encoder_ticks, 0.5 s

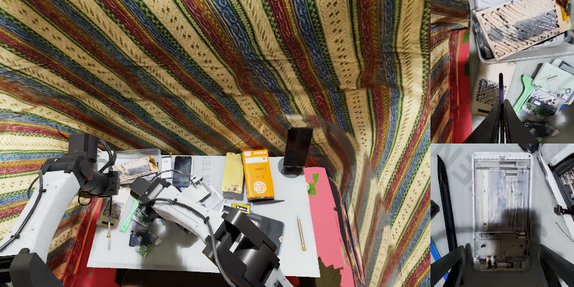R joints 51 131 102 -67 19 103, 304 36 26, 20 -28 -94, -78 -63 2, 81. L joints 2 101 77 -56 1 3, 362 263 98, 19 -1 -98, -1 -100 1, 5. Camera 64 -49 847, 50 -1 -87, -6 -100 -3
2628,3534,3213,1283,2270,3220,81,2076,3193,2927,1412,2058,2080,5

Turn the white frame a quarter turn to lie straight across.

2628,3541,3194,1307,2269,3222,81,2076,3193,2927,1412,2058,2080,0
